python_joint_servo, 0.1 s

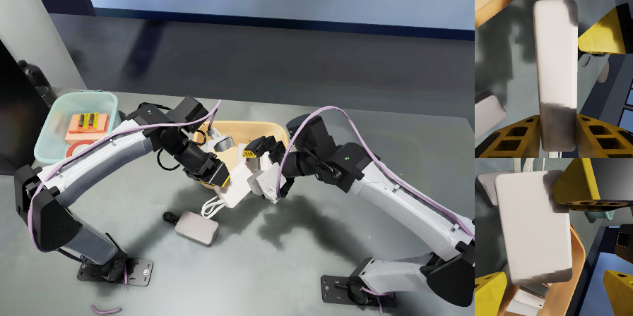R joints 47 77 73 -39 -21 -90, 211 -26 258, 20 75 -64, 46 50 73, 89. L joints -39 85 83 -67 43 -16, 174 55 242, -22 -69 -69, -42 -57 71, 29. Camera -177 5 863, 57 2 -82, 8 -100 3
right.servo_j([0.820, 1.336, 1.269, -0.685, -0.375, -1.572])
right.gripper.move(0.089)
left.servo_j([-0.675, 1.491, 1.443, -1.166, 0.749, -0.276])
left.gripper.move(0.029)

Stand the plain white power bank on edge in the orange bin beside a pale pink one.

right.servo_j([0.813, 1.287, 1.332, -0.891, -0.370, -1.528])
right.gripper.move(0.088)
left.servo_j([-0.668, 1.554, 1.559, -1.219, 0.654, -0.324])
left.gripper.move(0.000)
